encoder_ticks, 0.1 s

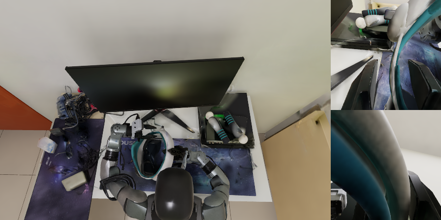R joints -48 -25 36 0 -50 -44 -46, 204 39 318, -8 59 80, 0 -80 60, 20. L joints -55 59 -12 12 -44 29 -80, 311 104 222, 10 -96 -25, -99 -12 4, 35. Camera 30 36 1047, 44 3 -90, 6 -100 0
1498,1764,2462,2047,1484,1543,1522,20,1419,2724,1916,2183,1547,2379,1133,35

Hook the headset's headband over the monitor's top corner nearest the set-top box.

1497,1764,2462,2045,1491,1538,1522,0,1408,2747,1923,2207,1547,2379,1104,37
